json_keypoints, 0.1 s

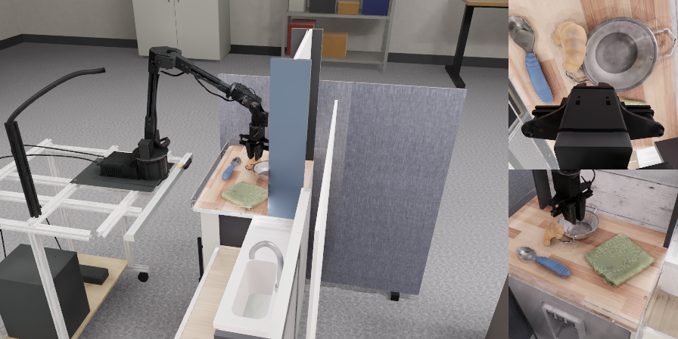R 306 43 78, -1 0 -100, 97 -26 -1, 16. Camera 567 -1086 660, -20 86 -48, 97 23 0
{"arm": {"points": [306.8, 42.8, 198.2, 288.6, 47.8, 78.4, 323.4, 38.5, 78.1]}}

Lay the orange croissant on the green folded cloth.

{"arm": {"points": [301.9, 59.3, 197.5, 278.0, 61.8, 77.7, 323.7, 57.3, 77.3]}}
